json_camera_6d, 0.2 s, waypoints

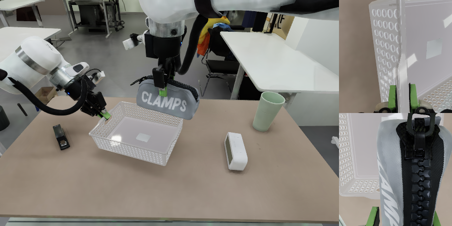R -8 -75 591, -2 78 62, 37 -57 73, 53. L -243 15 716, 64 72 27, 69 -38 -61, 12. Camera 566, 2 -78 -62
{"right": {"position": [-0.008, -0.075, 0.591], "rotation": [-0.929, -0.246, 0.276, 0.368, -0.571, 0.734], "gripper": 0.053}, "left": {"position": [-0.243, 0.015, 0.716], "rotation": [0.337, -0.579, 0.743, 0.691, -0.385, -0.613], "gripper": 0.012}}

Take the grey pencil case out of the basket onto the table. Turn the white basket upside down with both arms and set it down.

{"right": {"position": [0.020, -0.070, 0.588], "rotation": [-0.822, -0.368, 0.434, 0.569, -0.501, 0.652], "gripper": 0.014}, "left": {"position": [-0.278, 0.026, 0.687], "rotation": [0.187, -0.606, 0.773, 0.730, -0.442, -0.522], "gripper": 0.000}}
